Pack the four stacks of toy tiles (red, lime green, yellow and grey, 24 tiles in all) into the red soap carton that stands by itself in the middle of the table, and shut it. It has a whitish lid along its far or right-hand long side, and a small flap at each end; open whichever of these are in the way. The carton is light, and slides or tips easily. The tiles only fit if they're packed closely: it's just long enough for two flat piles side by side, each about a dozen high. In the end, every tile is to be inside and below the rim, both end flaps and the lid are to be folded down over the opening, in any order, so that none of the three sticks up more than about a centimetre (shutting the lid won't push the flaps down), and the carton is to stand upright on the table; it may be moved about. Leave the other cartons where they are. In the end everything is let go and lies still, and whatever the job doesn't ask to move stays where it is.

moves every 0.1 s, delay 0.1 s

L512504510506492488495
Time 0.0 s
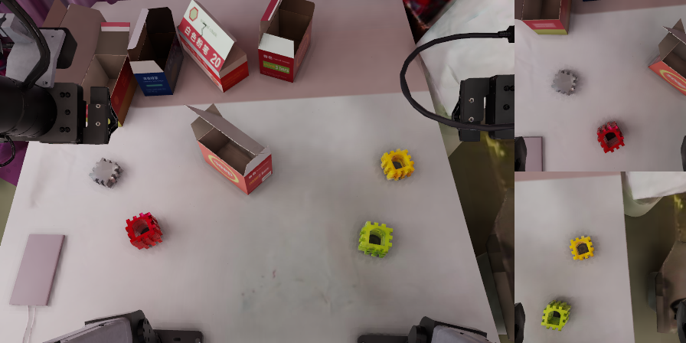C564 R570604314502589546600500497098 L432604320501589545600501494098

L525508521511484475495
L538521522512479464492
L547525522513477458492
L552526521512477454492
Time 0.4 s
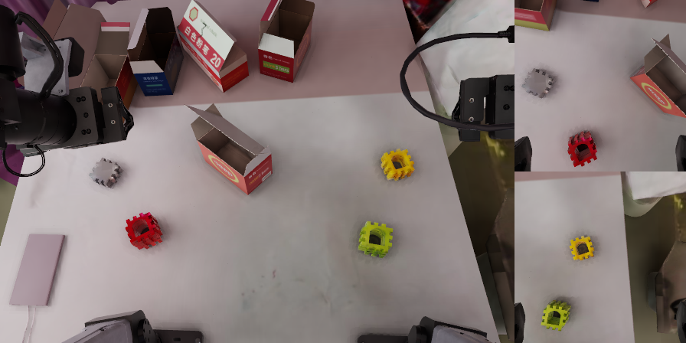C564 R570604314502589546600500497098 L439615322514586549597478511088

L553523523512477452492
L553521524510478451492
L552519524509479450492
L550522519505483453492
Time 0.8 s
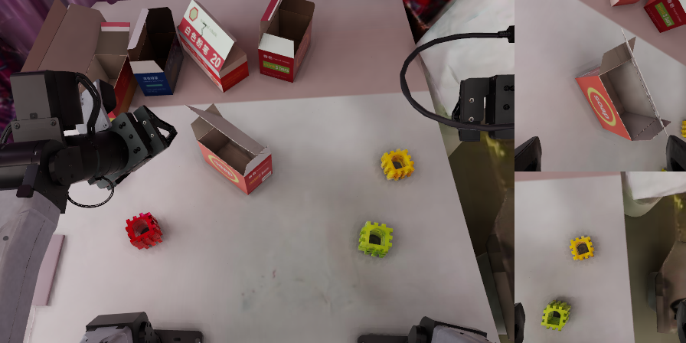C564 R570604314502589546600500497098 L454633323536574557574440531077

L548524515502486456492
L539520510500490466492
L531515507500493473492
L519500509503496482492
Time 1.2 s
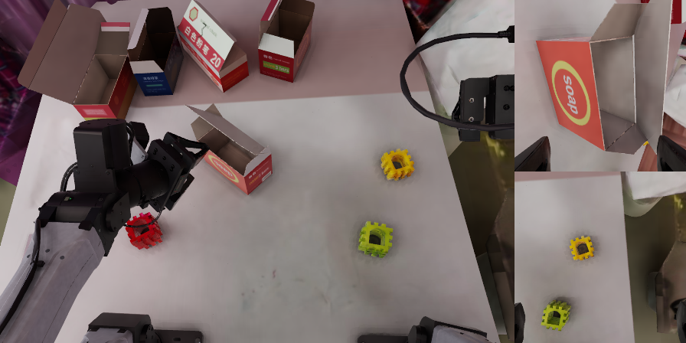C564 R570604314502589546600500497098 L466648323551563558546423543065

L511493509504498489492
L507487508505499493492
L506489506504500495492
L506492504503501496492
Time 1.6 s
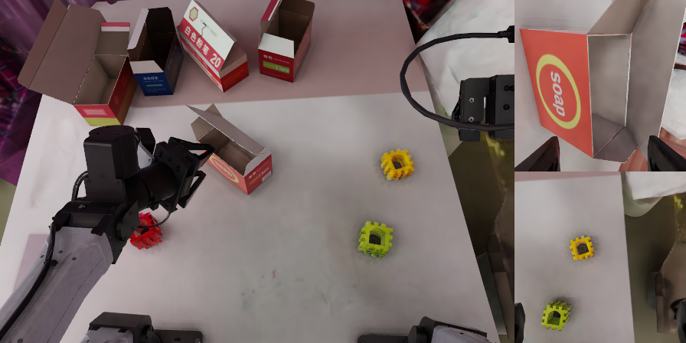C564 R570604314502589546600500497098 L468648324553558561539419544053

L505493502503501497492
L505494502502502497492
L505495501502502498492
L504495501502502498492
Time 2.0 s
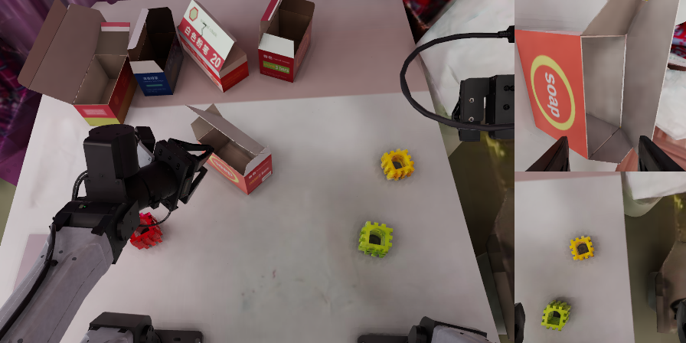C564 R570604314502589546600500497098 L468647325554558561538418543041

L504495501502502498492
L504495501502502498492
L504495501502502498492
L504495501502502498492
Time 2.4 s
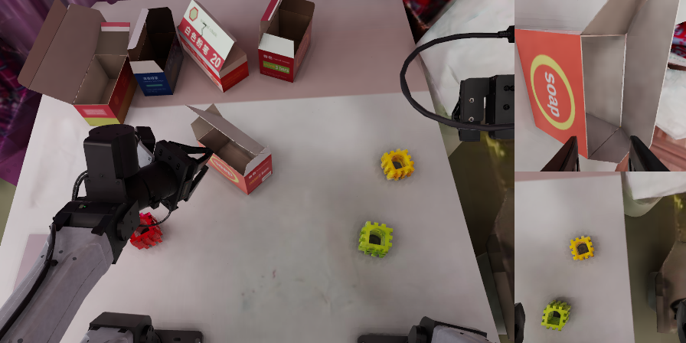C564 R570604314502589546600500497098 L468647325554558561538418543030

L504495501502501498492
L504495501502501498492
L503496501502501499492
L502497501501501499492
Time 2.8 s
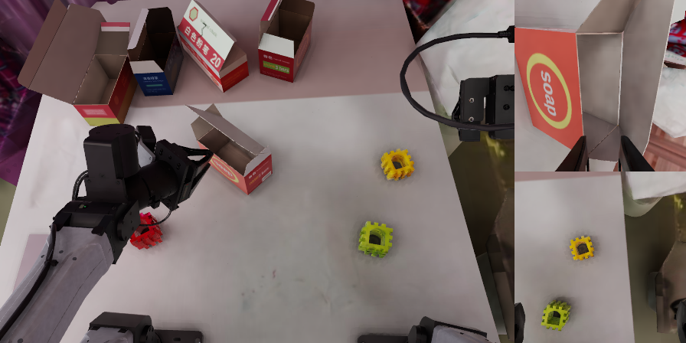C564 R570604314502589546600500497098 L469647325555557561538418542018

L502497501501501499492
L502497501501501499493
L501497501501500499495
L501498501
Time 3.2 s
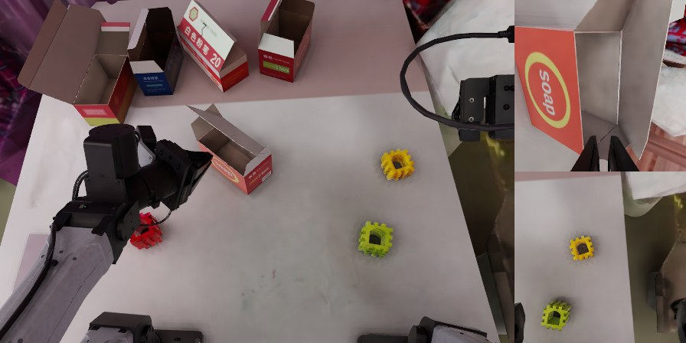C564 R570604314502589546600500497098 L469647325555557561538418542007

L501498501
L501498501
L501498501
L501498501
L501498501
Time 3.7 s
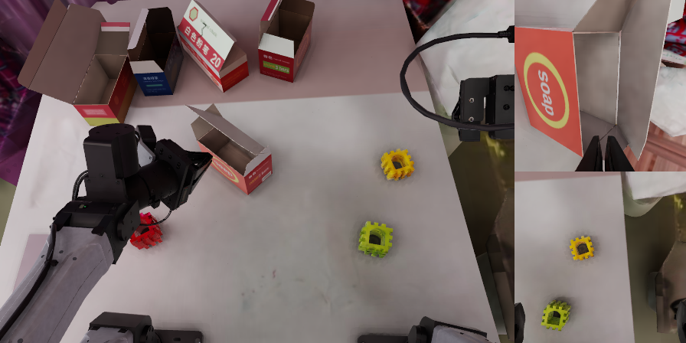C564 R570604314502589546600500497098 L469647325555556561537417542006

hold
L506501510503499499500
L511504519505497499500
L514511522504497499500
L513516522503497500500
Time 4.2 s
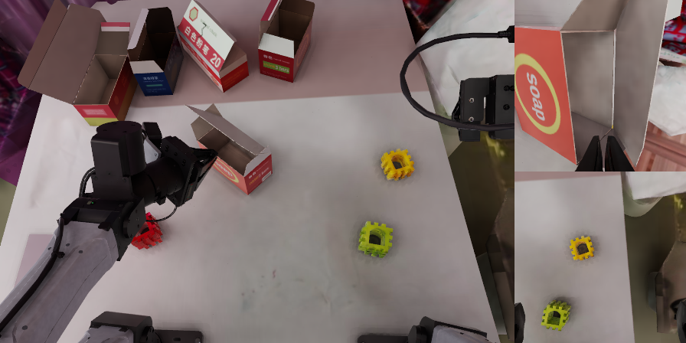C564 R570604314502589546600500497098 L473649328557555561537417541006

L510515519502497501500
L509513516501497501500
L506508512500497501510
L502504509500497501510
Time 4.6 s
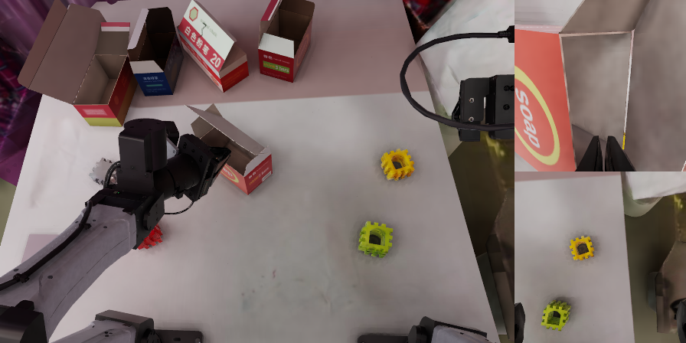C564 R570604314502589546600500497098 L477655331556557560538418543009

L499501507498497503521
L498500505496497505516
L498502505492497508523
L498505503488497510515
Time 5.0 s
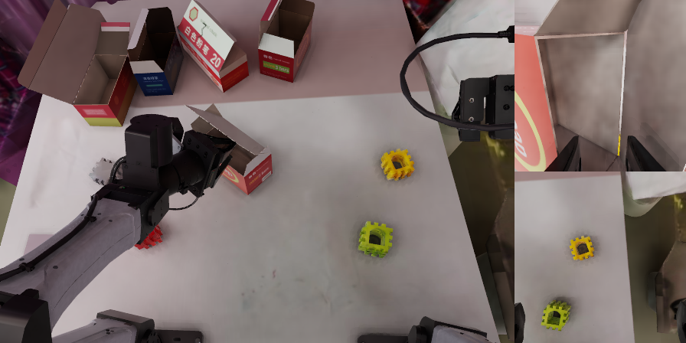C564 R570604314502589546600500497098 L478653333556557560538418543036

L499505504486497513521
L499507503485497514514
L499507503485498515519
L498508502485498515513
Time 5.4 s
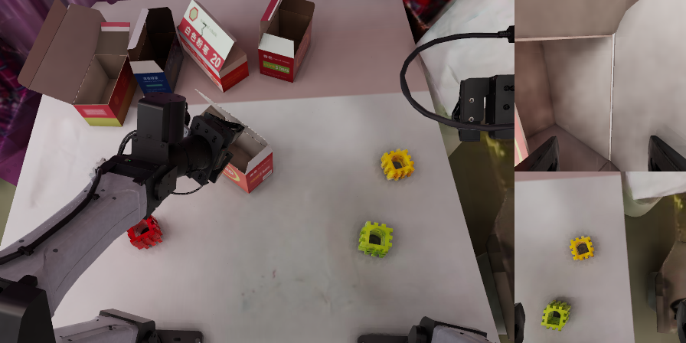C564 R570604314502589546600500497098 L480651336550568554545427551062

L499508502486499514518
L499507502487499514512
L500505504489499512515
L501503505492499510510
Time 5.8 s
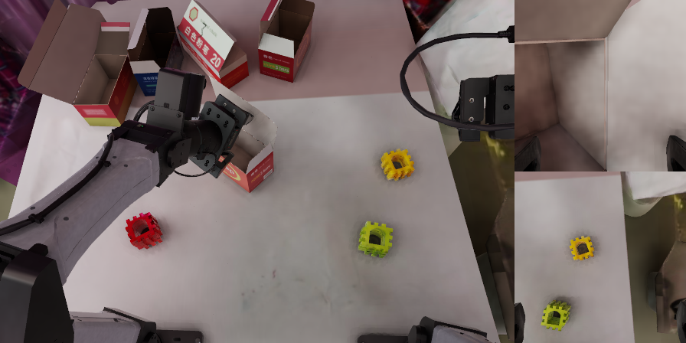C564 R570604314502589546600500497098 L483651339543578546551437558084

L498503502494499508505
L496504499496499506500
L494504498497499505500
L495504498497499504500
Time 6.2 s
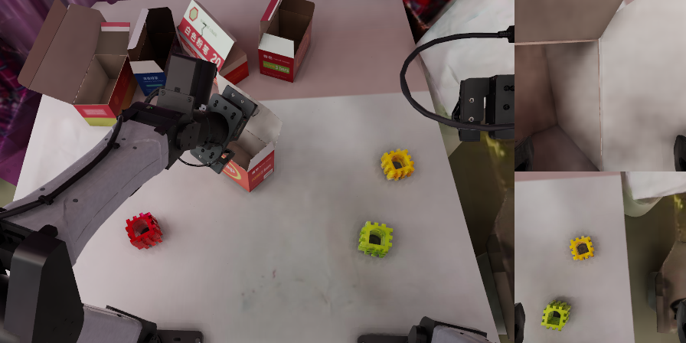C564 R570604314502589546600500497098 L483651340541580544553440560089

L495503499498499504500
L495503499498499504500
L496502500498499504500
L496503500498499504500
L496502500498499504500
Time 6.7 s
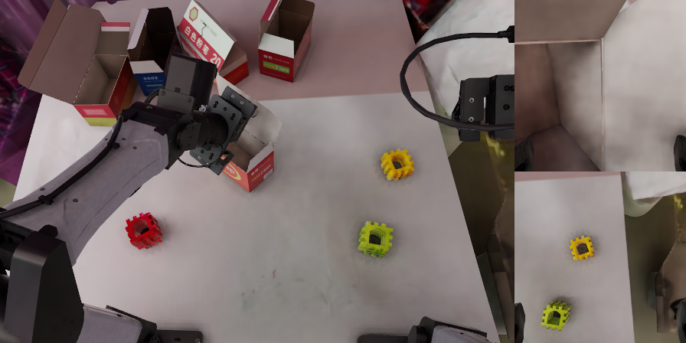C564 R570604314502589546600500497098 L483651340540581543554441561089

L496502500499499503500
L496502500499499503500
L496502500499499503500
L496502500499499503500
L496502500499499503500
L496502500499500503500
L497501500
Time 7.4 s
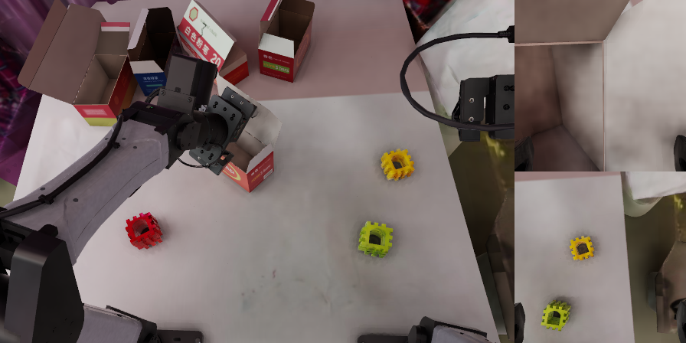C564 R570604314502589546600500497098 L483652339539582543554442561089

hold
hold
hold
hold
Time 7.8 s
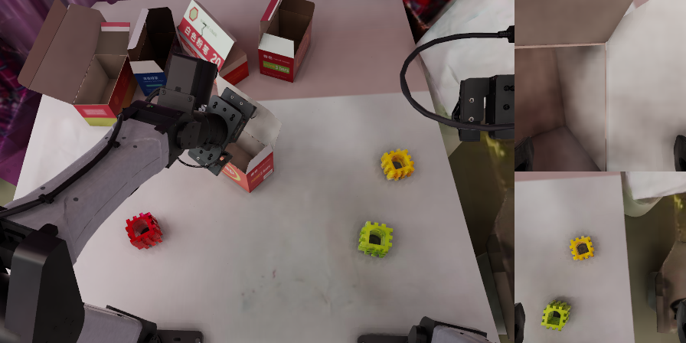C564 R570604314502589546600500497098 L482652339538582542555443561089

R491505503498491494500 L490492485496501503495
R483509506495483487500 L481484469492503505495
R466517510492471483495 L473467464492505507492
R457522513490465481495 L468452464495507508492
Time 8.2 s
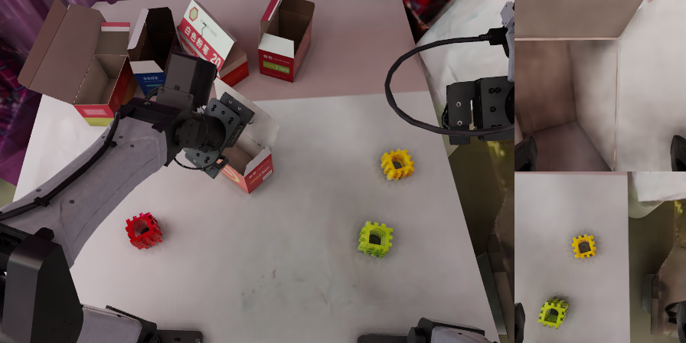C564 R564606315502590544599492512097 L479649334535586536559450563083

R453525514489461481492 L461460467495511511492
R452525514489460481492 L456480463491514515495
R453524514490459482492 L446509456485517519500
R452522513491458483492 L439525451481518522500
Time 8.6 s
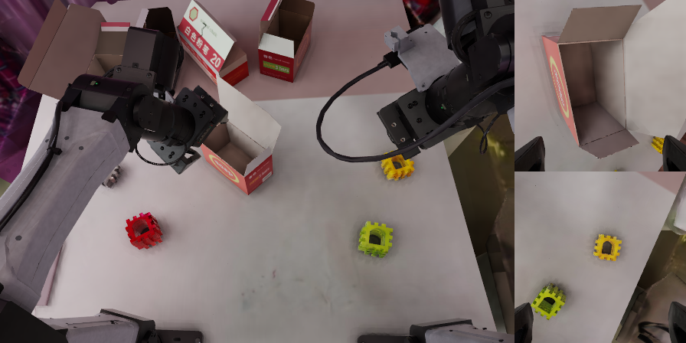C564 R545615320501595533582481554085 L467638328528591530570459559074

R452519514492457485492 L435533449480519522500
R451517515492456486492 L434539448479520521500
R450517515492455488492 L438544447477518518500
R450518514491454488492 L443543449477517516500
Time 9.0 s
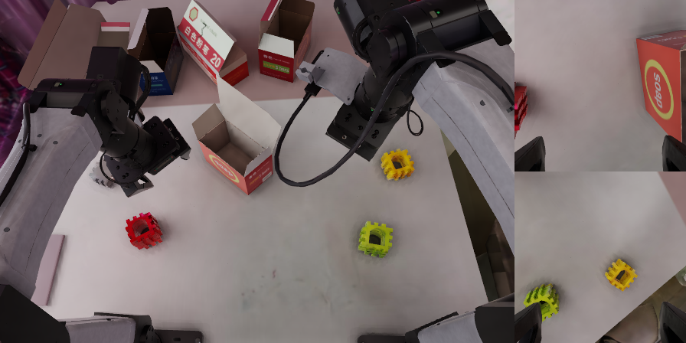C564 R528622325501597525548478585074 L447647315512599509584485552074

R450519512492453489492 L456536457480513511500
R449519511492453491492 L467529464483510508500
R448520510494452493492 L481517475489506505500
R447520511495451494492 L491510482493504503500
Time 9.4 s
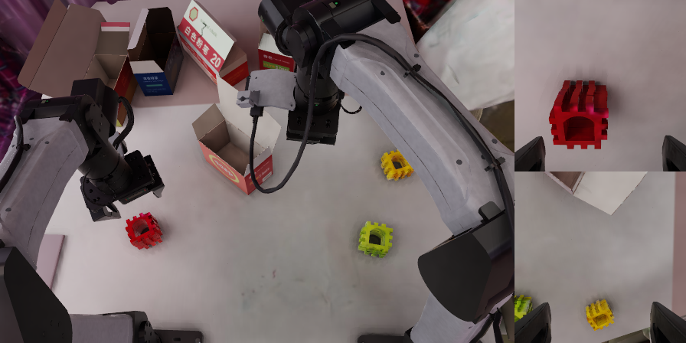C564 R510629332500598519503481598062 L435656307502600494589501545074

R448522507495451496492 L496505486495502501500
R448522505495451497492 L498505487495500500500
R448521507497454499492 L499505487495499500500
R446520512499457501492 L499505487495499500500
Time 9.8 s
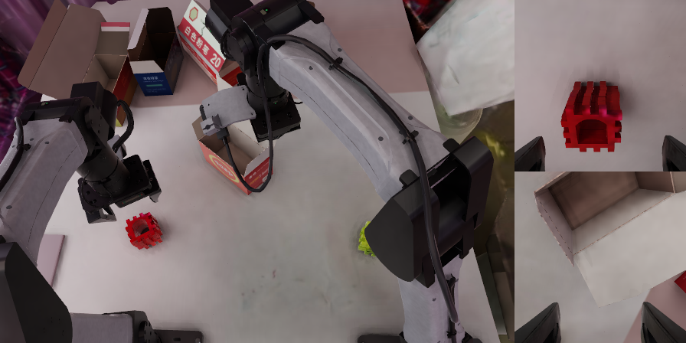C564 R493637336496599516458484590050 L434656307501600493590502543074

R456517508500466501492 L499505487495499500500
R467515502499474501493 L499505487495499500500
R483509496498483500500 L499505487495499500500
R491503496498490501500 L499505487495499500500
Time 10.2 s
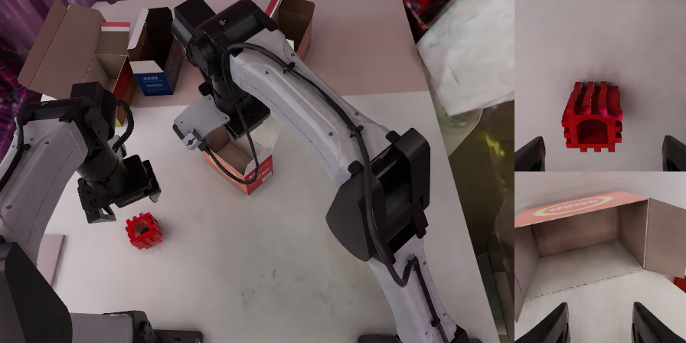C564 R481642339491598516436483575041 L434656307500600493591503542074

R496501496498494501500 L499504488496499499500
R497501495498496501500 L499502492
R497501495497497501500 L500500496
R498502494497497500500 L501499498
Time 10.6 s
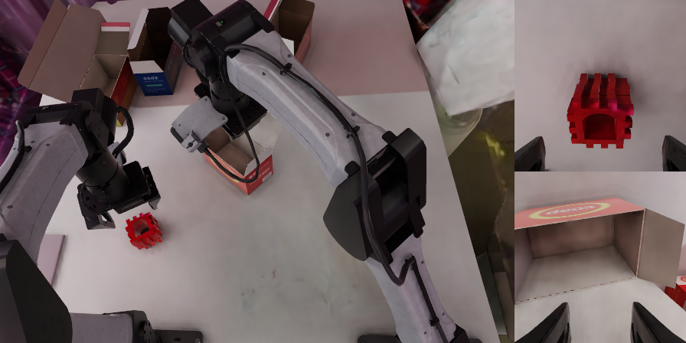C564 R480642339490598516434481572041 L434658304501599489590504543074

R499502494497497500500 L501499499
R499502494497498500500
R499502494497498500500
R499502494497498500500
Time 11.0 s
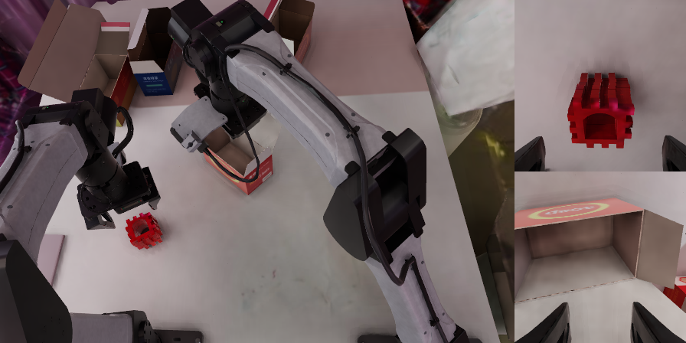C564 R480642339490598516433481572041 L434658304501599489590504543074

R499502494497498500500
R499502494497498500500
R499502494497498500500
R499502494497498500500
R500502494497499499500
R500502495
R500501496
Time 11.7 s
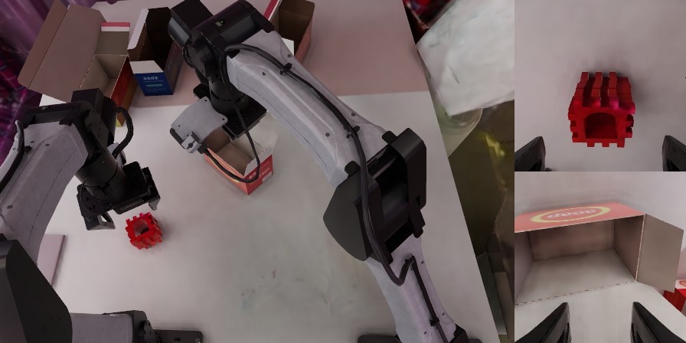C564 R480642338489598515433482572041 L434658304501599489590504543074

R500501497
R500502497
R500503497
R500503498
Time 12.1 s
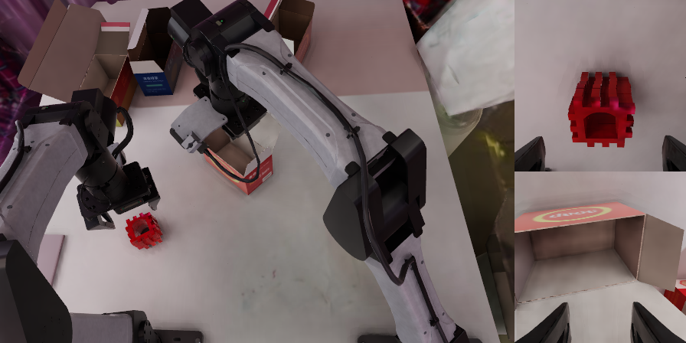C564 R480641338489598515433482572041 L434658304501599489590504543074

R500503498
R500503498
R500503498
R499502498
R501517492495501497500
R504532487492503495500
R501548490488503492500
R497553497488503492500
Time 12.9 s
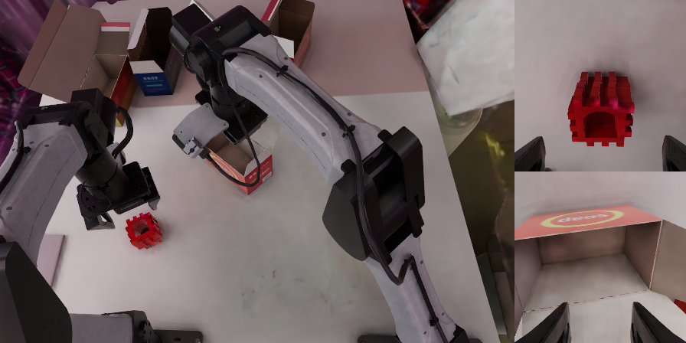C564 R481649335494600508432490573041 L434657304501599489590504543074

R494547502490503493500
R499540498491502493500
R502521495494502496500
R502506495497502498500
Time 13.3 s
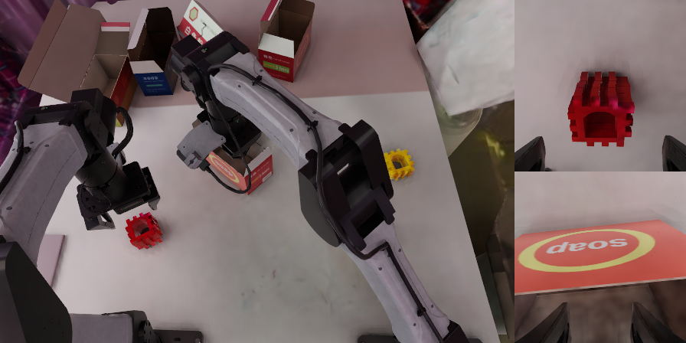C564 R480663337501600500433501574040 L434657304501599489590504543074

R501499495498502499540
R501499495498502499540
R501499496498501499539
R501499496498501499519
